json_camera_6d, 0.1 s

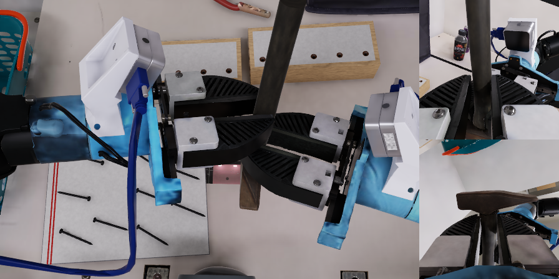R 47 2 484, -93 -28 22, -36 70 -62, 20. L 44 -24 452, 98 -8 17, 17 76 -63, 20. Camera 708, -7 -37 -93
{"right": {"position": [0.047, 0.002, 0.484], "rotation": [-0.020, 0.655, 0.756, -0.359, 0.701, -0.617], "gripper": 0.020}, "left": {"position": [0.044, -0.024, 0.452], "rotation": [0.075, -0.646, -0.760, 0.171, 0.759, -0.628], "gripper": 0.020}}

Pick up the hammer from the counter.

{"right": {"position": [0.047, 0.006, 0.488], "rotation": [0.000, 0.661, 0.750, -0.357, 0.701, -0.617], "gripper": 0.000}, "left": {"position": [0.044, -0.024, 0.452], "rotation": [0.072, -0.650, -0.757, 0.173, 0.755, -0.632], "gripper": 0.000}}
